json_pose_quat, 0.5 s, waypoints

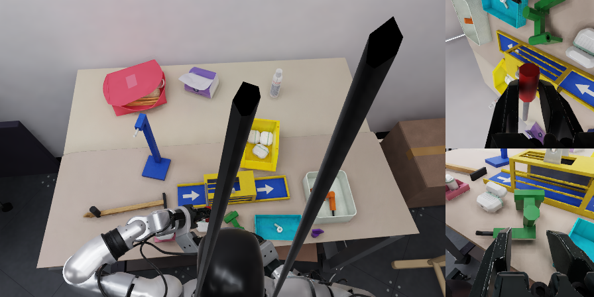R 178 -69 55, 79 52 -32, 55 -83 0, 35. L 221 43 161, 29 -67 -68, -2 71 -71, 18. Camera -49 21 1004, 49 -3 -87, -5 -100 1
{"right": {"position": [0.178, -0.069, 0.055], "rotation": [0.167, -0.778, -0.235, -0.558], "gripper": 0.035}, "left": {"position": [0.221, 0.043, 0.161], "rotation": [0.129, -0.067, 0.914, -0.378], "gripper": 0.018}}

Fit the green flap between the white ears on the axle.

{"right": {"position": [0.213, -0.047, 0.045], "rotation": [0.168, -0.774, -0.229, -0.566], "gripper": 0.036}, "left": {"position": [0.221, 0.043, 0.162], "gripper": 0.005}}
